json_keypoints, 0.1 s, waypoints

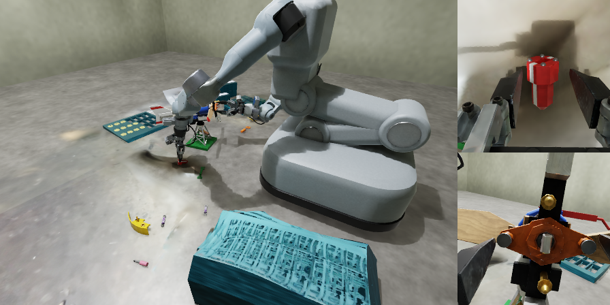R 421 -29 254, 87 48 10, 45 -87 20, 92. L 485 267 38, 9 10 -99, 76 -64 0, 43. Camera -277 1069 770, 41 -73 -54, -87 -49 1
{"right": {"points": [315.8, -86.0, 241.8, 395.3, 19.8, 242.6, 445.7, -77.2, 265.4]}, "left": {"points": [474.1, 254.5, 157.1, 509.1, 246.7, 38.3, 460.8, 287.3, 38.2]}}

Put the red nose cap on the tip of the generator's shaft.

{"right": {"points": [315.8, -85.7, 242.4, 395.2, 20.3, 243.0, 445.9, -77.1, 265.8]}, "left": {"points": [472.9, 254.9, 142.9, 508.1, 246.3, 24.1, 459.1, 287.8, 24.0]}}
